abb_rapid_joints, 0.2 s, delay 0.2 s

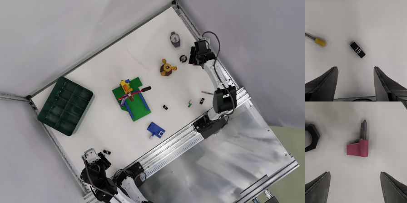R joints -20 102 73 -42 8 22, 339 -440 79, 25 -25 -94, -68 -73 1, 63. L joints 18 47 58 -63 14 18, 190 335 219, 66 -6 -75, -9 -100 0, 42. Camera 205 -15 1425, 6 -4 -100, -56 -83 0
T_ROB_R: MoveAbsJ [-19.6,102.5,72.7,-41.8,8.3,21.9], vmax, fine, tool0;
T_ROB_R: g_MoveTo 63.4;
T_ROB_L: MoveAbsJ [17.7,46.6,57.7,-62.8,14.1,17.9], vmax, fine, tool0;
T_ROB_L: g_MoveTo 42.5;

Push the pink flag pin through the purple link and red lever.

T_ROB_R: MoveAbsJ [-19.7,103.6,71.8,-41.2,8.7,22.6], vmax, fine, tool0;
T_ROB_R: g_MoveTo 63.9;
T_ROB_L: g_MoveTo 43.0;
